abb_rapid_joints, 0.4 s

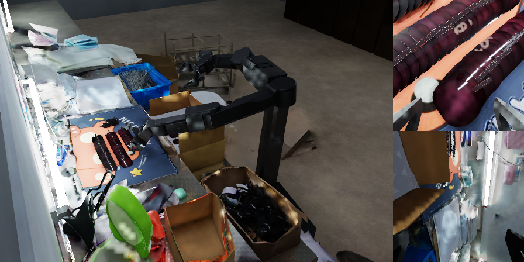R joints -49 62 34 -141 -27 31 80, 374 -238 237, 93 2 -37, 37 -1 93, 99. L joints 80 -1 -102 22 104 -14 -42, 710 2 33, 42 -45 -79, -55 -82 17, 76. Camera 914 1482 1116, -28 -78 -56, -94 34 0
T_ROB_R: MoveAbsJ [-49.4,61.9,33.9,-140.6,-26.7,30.6,80.4], vmax, fine, tool0;
T_ROB_R: g_MoveTo 99.2;
T_ROB_L: MoveAbsJ [80.2,-0.8,-101.8,21.9,103.9,-14.5,-41.8], vmax, fine, tool0;
T_ROB_L: g_MoveTo 75.5;

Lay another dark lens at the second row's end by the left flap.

T_ROB_R: MoveAbsJ [-50.0,61.7,34.0,-140.7,-27.4,30.7,81.0], vmax, fine, tool0;
T_ROB_R: g_MoveTo 99.9;
T_ROB_L: MoveAbsJ [79.3,0.2,-102.4,19.0,103.0,-17.8,-40.4], vmax, fine, tool0;
T_ROB_L: g_MoveTo 76.7;
